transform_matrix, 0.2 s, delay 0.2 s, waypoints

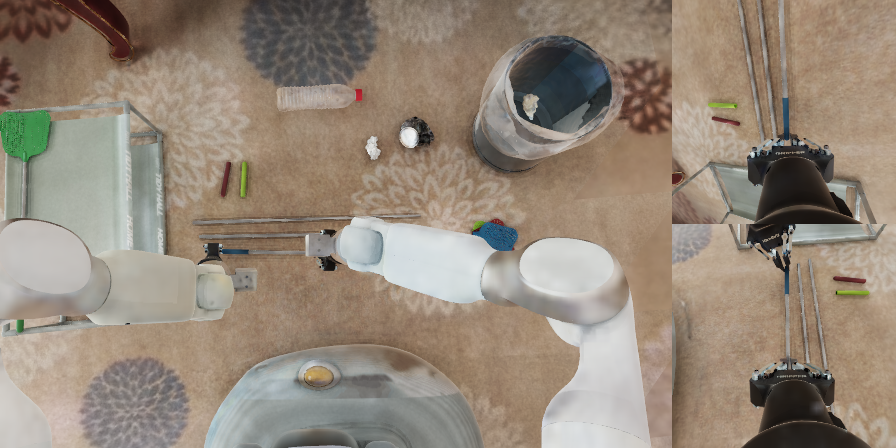R 386 5 35, 3 35 -93, 100 -6 1, 6. L 398 246 37, 32 19 -93, -95 8 -31, 12. Camera 309 -32 1063, 14 -2 -99, -4 -100 1
right matrix: 0.050 0.998 0.027 0.386 0.934 -0.056 0.354 0.005 0.355 0.008 -0.935 0.035; gripper: 0.006
left matrix: -0.017 -0.947 0.322 0.398 -0.979 0.081 0.186 0.246 -0.202 -0.312 -0.928 0.037; gripper: 0.012

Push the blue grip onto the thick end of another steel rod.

right matrix: 0.054 0.998 0.018 0.387 0.933 -0.057 0.356 0.040 0.357 -0.003 -0.934 0.037; gripper: 0.000
left matrix: -0.001 -0.949 0.317 0.393 -0.980 0.064 0.190 0.196 -0.201 -0.310 -0.929 0.036; gripper: 0.000
